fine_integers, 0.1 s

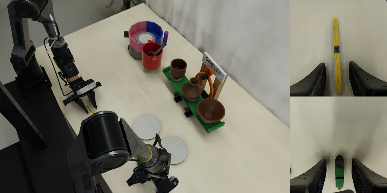R 196 -287 15, -3 29 -96, -100 -8 0, 36. L 139 54 12, 7 -63 -77, -99 -12 0, 33. Camera 48 -518 870, 30 48 -82, 85 -52 1
19555,-28691,1550,-21501,19914,3192,3619,13934,5407,1211,19396,-17232,6948,3333

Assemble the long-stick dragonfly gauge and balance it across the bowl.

19530,-28764,1445,-21571,19862,3089,3590,14015,5221,1361,19346,-17173,7022,3314
